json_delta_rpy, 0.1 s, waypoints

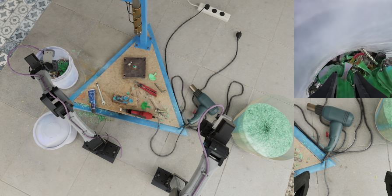R 318 -261 305, 48 -4 -88, -9 -100 0, 89. L 318 735 89, 60 26 -75, 35 -94 -4, 20. Camera 77 -31 1291, 23 11 -97, 44 -90 0

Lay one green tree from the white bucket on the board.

{"right": {"position": {"x": -0.2, "y": -0.6, "z": -0.1}, "rotation": {"roll": -0.1, "pitch": -0.2, "yaw": -0.2}}, "left": {"position": {"x": 7.0, "y": -0.3, "z": -4.3}, "rotation": {"roll": 1.2, "pitch": -0.1, "yaw": -0.3}, "grip": 0.21}}
